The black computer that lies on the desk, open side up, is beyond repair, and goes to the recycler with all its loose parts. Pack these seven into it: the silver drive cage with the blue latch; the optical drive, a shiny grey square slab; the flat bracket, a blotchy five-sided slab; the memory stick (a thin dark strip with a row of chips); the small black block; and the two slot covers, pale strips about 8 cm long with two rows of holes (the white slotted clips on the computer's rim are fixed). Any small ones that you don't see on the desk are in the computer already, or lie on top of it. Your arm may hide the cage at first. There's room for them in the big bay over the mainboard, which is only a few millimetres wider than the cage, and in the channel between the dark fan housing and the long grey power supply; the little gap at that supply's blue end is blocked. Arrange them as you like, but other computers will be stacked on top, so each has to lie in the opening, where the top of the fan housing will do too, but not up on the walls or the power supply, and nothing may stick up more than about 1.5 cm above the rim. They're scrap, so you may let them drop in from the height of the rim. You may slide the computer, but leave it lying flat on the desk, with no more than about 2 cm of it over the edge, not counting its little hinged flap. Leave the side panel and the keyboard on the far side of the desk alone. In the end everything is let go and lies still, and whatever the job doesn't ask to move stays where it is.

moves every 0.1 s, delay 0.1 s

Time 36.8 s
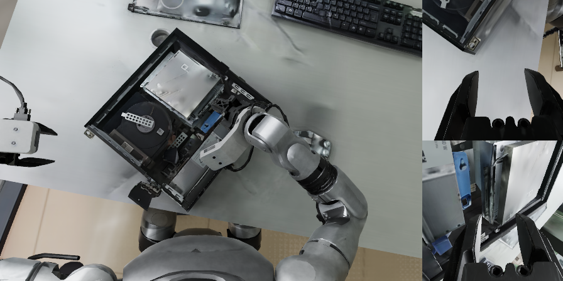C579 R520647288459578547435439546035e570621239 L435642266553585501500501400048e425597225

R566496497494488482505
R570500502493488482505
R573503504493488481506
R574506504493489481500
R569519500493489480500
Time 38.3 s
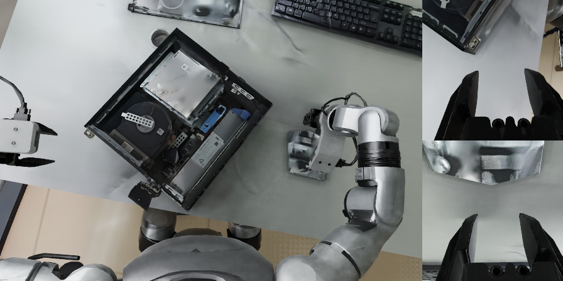C579 R576666288504597523403499522043e575611240 L435642266553585501500501400048e425597225

R503501499
R503501499
hold
hold
R502506500
R502512500
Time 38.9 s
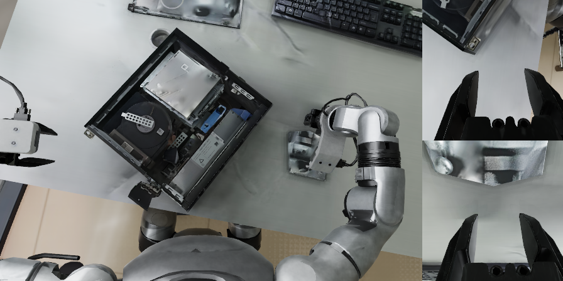C579 R577666288505597522403499523043e575611240 L435642266553585501500501400048e425597225

R502522500
R501529500
R501524500
R502515500
R501507493
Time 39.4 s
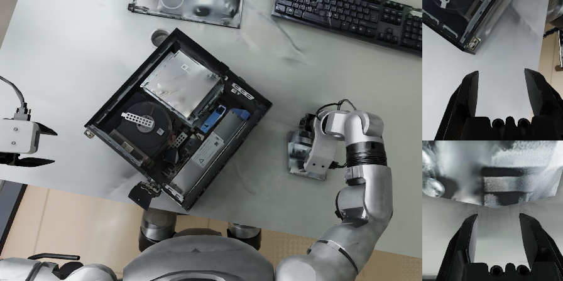C579 R578676288505597522403499523043e574615239 L435642266553585501500501400048e425597225

R499503486
R494500473
R491499462
R487498454
R484498451500498503500
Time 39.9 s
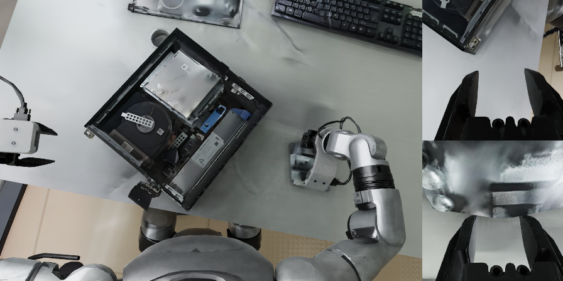C579 R579677274508597523403502525043e580615227 L435642266553585501500501400048e425597225

R484499449500498503500
R485498450
R485498451501499502500e508473462
R486498450e504468466
R486498462502499503500
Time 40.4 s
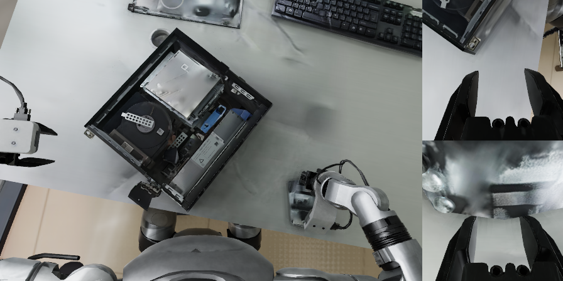C579 R577677249508598520403503525043e585608208 L435642266553585501500501400048e425597225

R488498473503499503500
R492498485503499502500
R495497489503499501500
R497481496506505504500
R498465500509511507500
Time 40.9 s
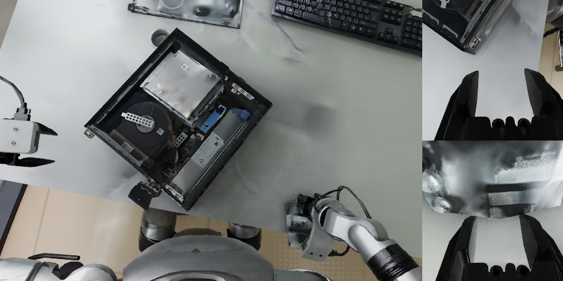C579 R575675240505597524403499525043e583600197 L435642266553585501500501400048e425597225

R493461497517522514500
R489463496527530519500
R491472483529534520500
R493481472526532519500
R491487466525532519500
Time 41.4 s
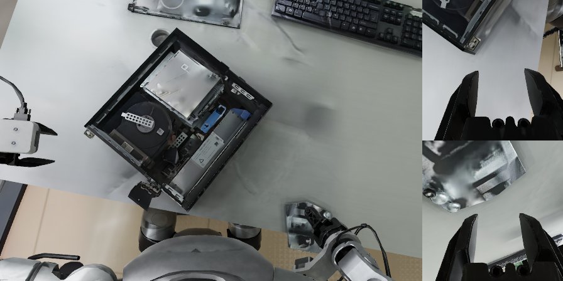C579 R572663231497585553429461559043e570595175 L435642266553585501500501400048e425597225

R489490461524533521500
R489491459523534521500
R489491457522534522500
R490493456522535523500
R490493455523536524500
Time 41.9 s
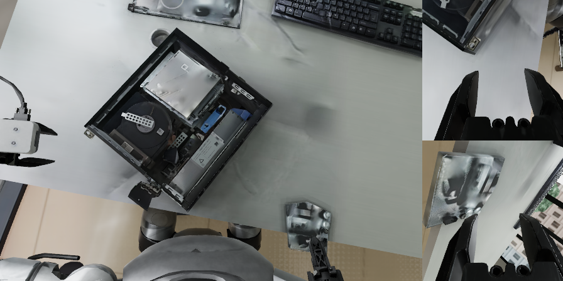C579 R568659215508559580480422559043e547597161 L435642266553585501500501400048e425597225

R492505464523529519500
R494516472523522514500
R497531486523512505500
R498542491521506500500
R498538491513503498500
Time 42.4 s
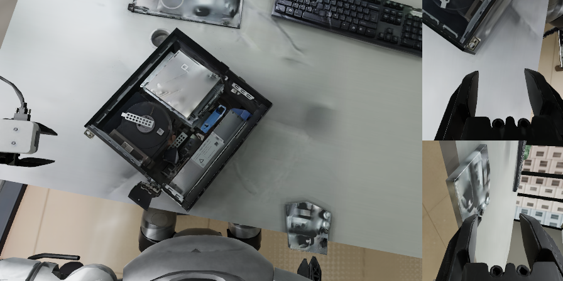C579 R567667211523523595507403522043e541610162 L435642266553585501500501400048e425597225

R497529487506503498500
R496515485
R496507487
R496502488497501501500
R496501490497501502500
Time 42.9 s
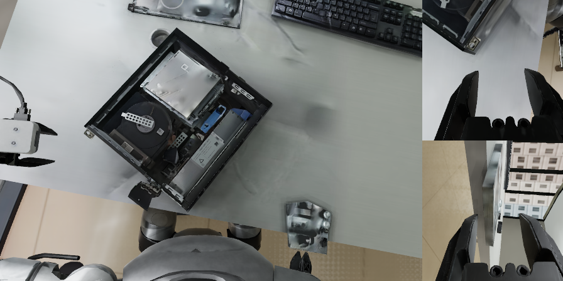C579 R567674210525514596504401514043e544623167 L435642266553585501500501400048e425597225

R496502490497501502500
R496501491497501502500
R497501493
R498500496
hold
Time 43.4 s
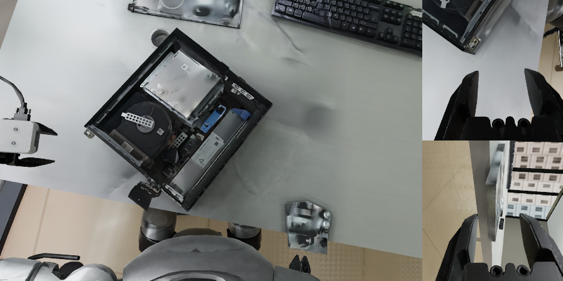C579 R566674208525517595505401516043e543622166 L435642266553585501500501400048e425597225

hold
hold
hold
R503501505
R506502510
R510504521
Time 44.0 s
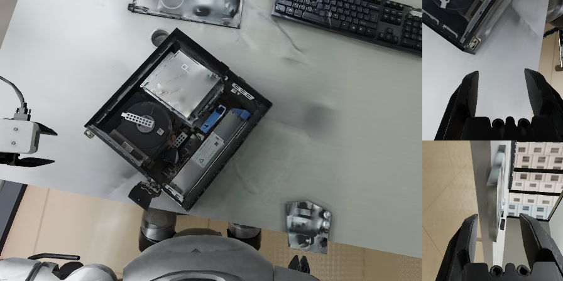C579 R566675209525518595506402517043e543622167 L435642266553585501500501400048e425597225

R513504529
R511503526
R509501519
R506492509501501499481
R505484504501501499481
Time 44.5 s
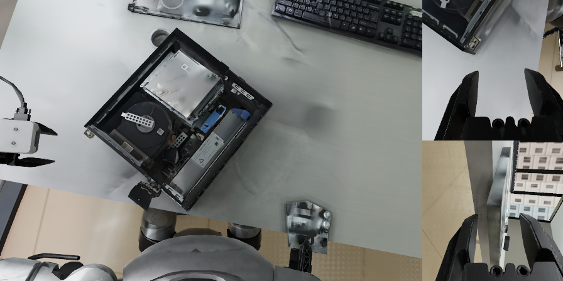C579 R569676218525519595507402518035e544624168 L435642266553585501500501400048e425597225

R504485502502501499465
R503491504503500499474
R503496504502500499488
R503499502500500499490
R503499502500500499490
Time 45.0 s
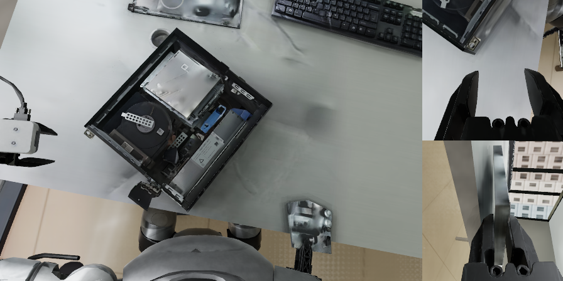C579 R569673218525518595506402516011e544622166 L435642266553585501500501400048e425597225

R503499501500500499490
R502499501
R502499501
R502499501
hold
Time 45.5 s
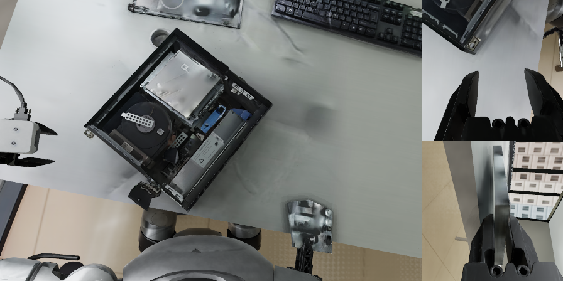C579 R570673218525518595506402517011e544621166 L435642266553585501500501400048e425597225

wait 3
R500486503
R501474506
R504456520501497500490
R505446535502494500490
R507447553502489501490
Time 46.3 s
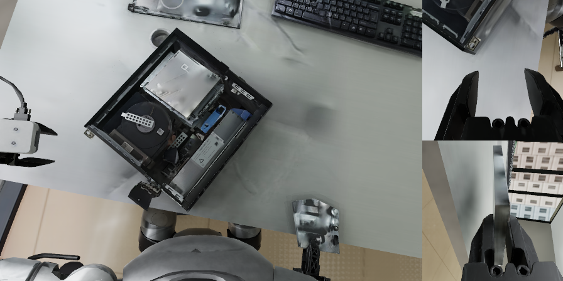C579 R572662222523521595505402521011e546615164 L435642266553585501500501400048e425597225

R508452565501485501490
R505458569500483501490
R501461566499484501490
R491464562498482500490
R482466559497480500490
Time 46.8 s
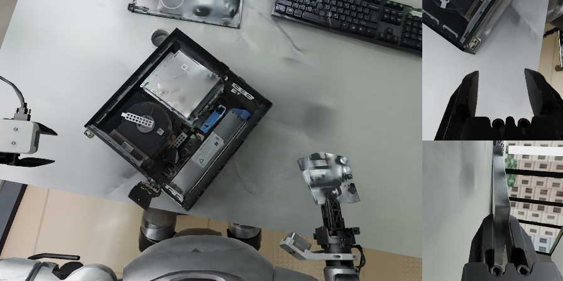C579 R573645250497526597499403526011e562611170 L435642266553585501500501400048e425597225

R467470555496477500490
R458473552495475499490
R448477548495473499490
R445481545494473499490
R441487541494478498490
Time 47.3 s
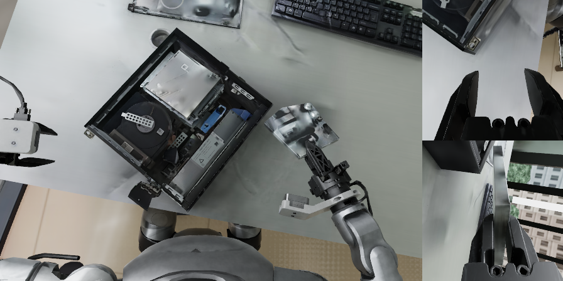C579 R553635274460535584484406531011e579612192 L435642266553585501500501400048e425597225

R440493538493484497490
R439501535492490495490
R436505533492491494490
R436510531491492492490
R438511533492492490490
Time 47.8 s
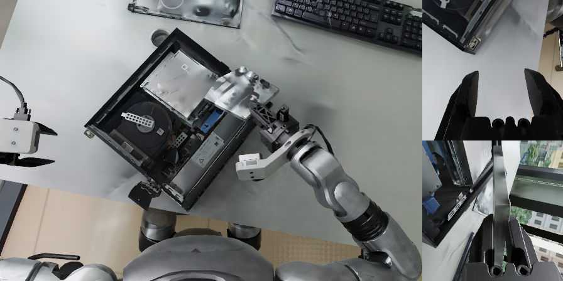C579 R522633290444545569472411536011e579616225 L435642266553585501500501400048e425597225

R441509534494492489490
R445505535496493489490
R459500528499495492490
R474496523501497494490
R489492516503499497490
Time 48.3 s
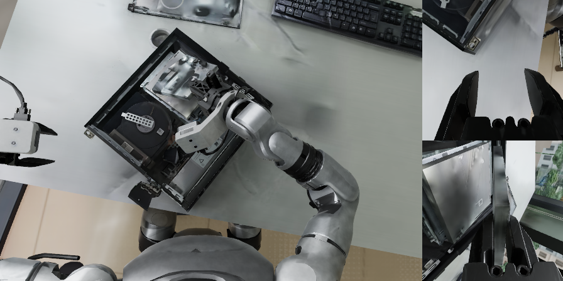C579 R500639300444561556456420542011e563620247 L435642266553585501500501400048e425597225

R493485511506499500490
R496483508506500501490
R495481507507500501490
R495481507507499502490
R496480507507499502490
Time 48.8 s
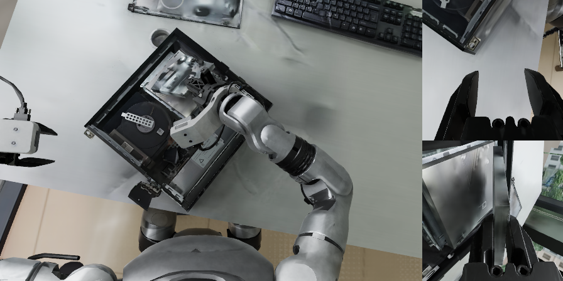C579 R499640301445562556455421542011e560619249 L435642266553585501500501400048e425597225

R496483505506499502490
R498488504504500501490
R499494502
R499497501
hold
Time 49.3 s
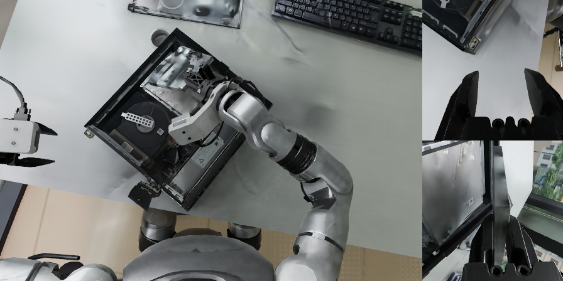C579 R498636303443558559456419538011e560619250 L435642266553585501500501400048e425597225

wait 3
R500504500
R500508500
R500516500499501500490
R500525499499502499490
R500523499
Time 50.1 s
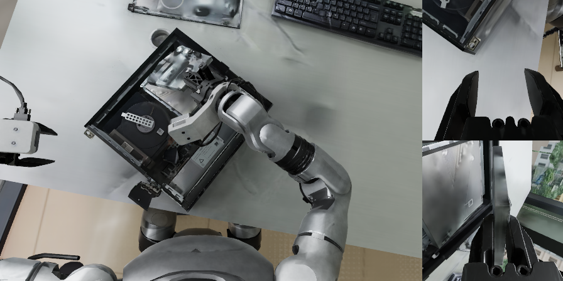C579 R498639303443557559457418538011e559619250 L435642266553585501500501400048e425597225

R501517500
R500507501495500494514
R497502502491500490513
R503510496488500487518
R511523489487500488509
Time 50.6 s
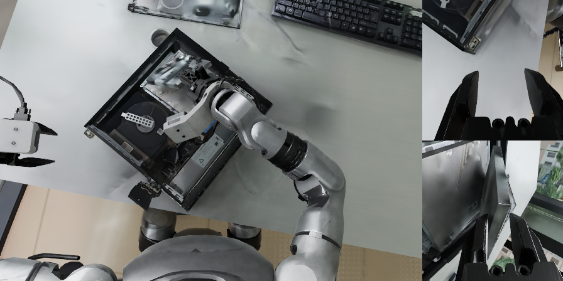C579 R496640304448564557450423541026e558619250 L435642266553585501500501400048e425597225

R520529484490501491510
R521528482494500495506
R520519479496499497500
R518507481
R510501487
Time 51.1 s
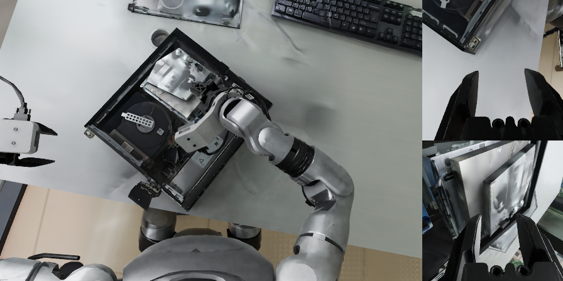C579 R505647298453571553445430546036e561620248 L435642266553585501500501400048e425597225

R505503492
R502506495
R503507496497501499500
R503507496497501499500
R503508496497501499500
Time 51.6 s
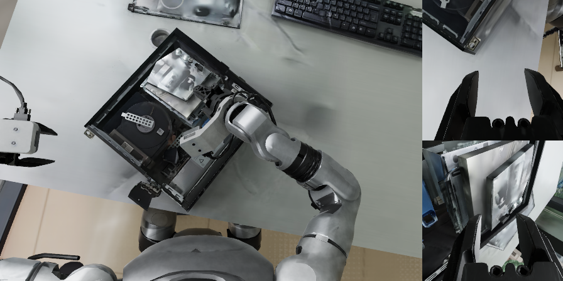C579 R506646297453571553446430546036e563620247 L435642266553585501500501400048e425597225

R502506497
R502504498
R501503498
R501502499
hold
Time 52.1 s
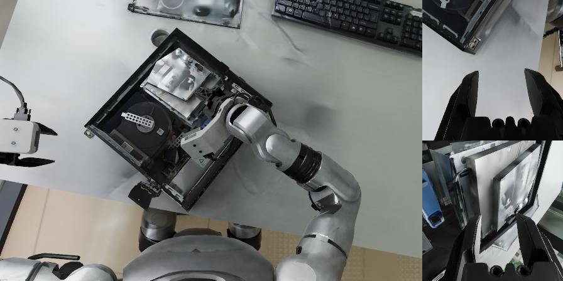C579 R506647296454572552445431547036e565620245 L435642266553585501500501400048e425597225

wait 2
R513494488
R526487475
R535477464
R535471460501498502500
R525474468502498502500
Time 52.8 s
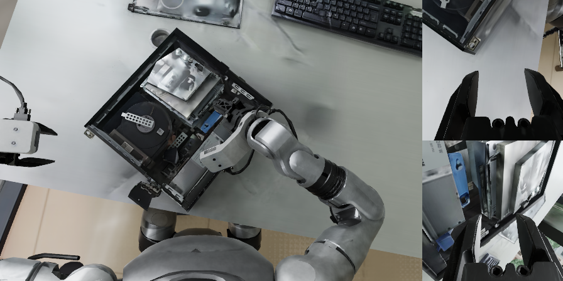C579 R520644286457574552445433550036e574617237 L435642266553585501500501400048e425597225

R515480477502497502500
R503487490502498503500
R501494496
R498497500
hold
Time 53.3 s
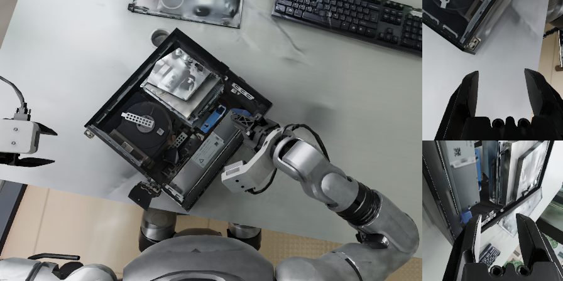C579 R524639280454572552445431547036e580612229 L435642266553585501500501400048e425597225

hold
hold
hold
hold
hold
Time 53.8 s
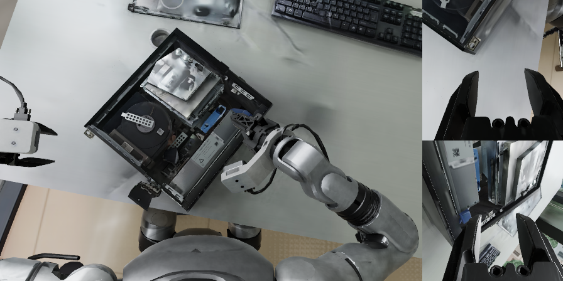C579 R524638280454572552445431547036e580612229 L435642266553585501500501400048e425597225

hold
hold
hold
hold
hold
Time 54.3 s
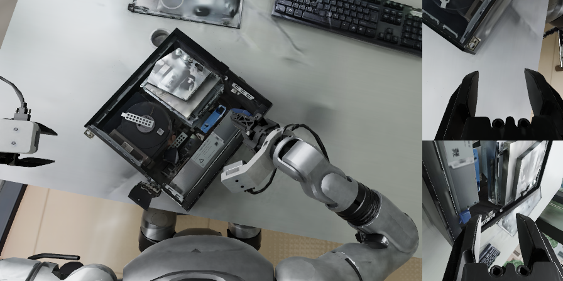C579 R524638280454572552445431547036e580612229 L435642266553585501500501400048e425597225

hold
hold
